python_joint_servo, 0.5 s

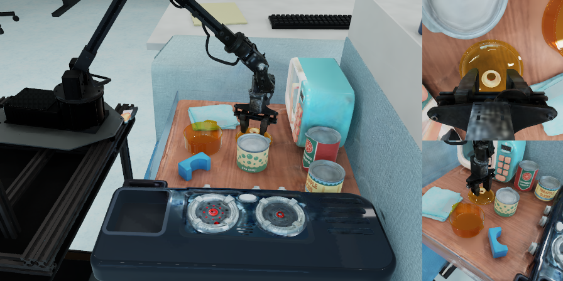R joints 13 33 6 3 48 -65, 364 84 30, 0 -1 -100, -97 25 0, 36. Camera 359 -663 520, -10 81 -58, 99 13 0
arm.servo_j([0.230, 0.579, 0.111, 0.049, 0.834, -1.129])
arm.gripper.move(0.036)

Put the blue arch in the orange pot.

arm.servo_j([0.177, 0.396, 0.194, 0.048, 0.920, -1.081])
arm.gripper.move(0.037)
